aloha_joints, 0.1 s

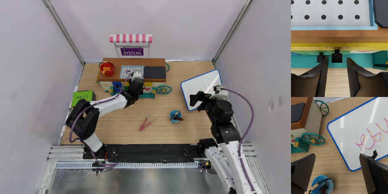R joints 7 28 32 -18 2 17, 253 -274 225, 97 7 -24, 0 -96 -27, 87. L joints -39 98 60 3 -31 -20, 399 80 114, 86 -5 -50, -5 -100 0, 33. Camera -116 13 863, 51 2 -86, -1 -100 -2
[-0.673, 1.713, 1.043, 0.048, -0.535, -0.349, 0.38, 0.116, 0.491, 0.560, -0.322, 0.042, 0.295, 1.00]

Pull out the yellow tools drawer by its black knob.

[-0.667, 1.713, 1.043, 0.072, -0.530, -0.340, 0.21, 0.116, 0.491, 0.560, -0.322, 0.042, 0.295, 1.00]
